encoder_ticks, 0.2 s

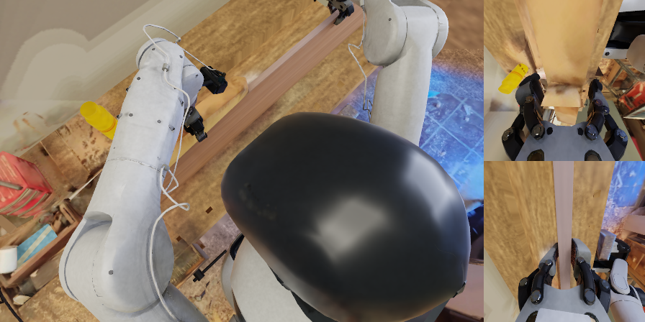R joints -124 59 66 -53 106 51 47, 420 -663 230, 0 -30 -95, -100 1 0, 21. L joints 128 95 -146 -65 -44 -38 -75, 431 -45 296, 6 -2 -100, -100 0 -6, 84. Camera 118 73 951, 22 -21 -95, -70 -71 0
636,2718,2795,1449,3251,2628,2588,21,3505,3126,390,1309,1543,1616,1191,84

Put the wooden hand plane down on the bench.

636,2718,2795,1449,3251,2628,2588,0,3507,3127,393,1305,1544,1616,1189,84
